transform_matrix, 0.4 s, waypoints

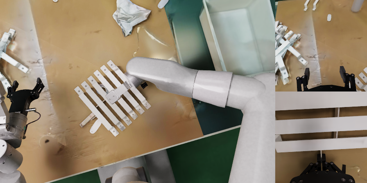R 389 -146 27, 2 -3 -100, 91 42 0, 2. L 458 231 203, 80 -11 -60, -13 -99 0, 71. Camera 300 -80 874, 5 -6 -100, -27 -96 4
right matrix: -0.419 0.908 0.016 0.389 0.907 0.420 -0.026 -0.146 -0.030 0.003 -1.000 0.027; gripper: 0.002
left matrix: 0.590 -0.132 0.796 0.458 -0.076 -0.991 -0.108 0.231 0.804 0.003 -0.595 0.203; gripper: 0.071

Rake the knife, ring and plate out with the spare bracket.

right matrix: -0.421 0.907 0.014 0.386 0.907 0.421 -0.025 -0.141 -0.028 0.002 -1.000 0.026; gripper: 0.000
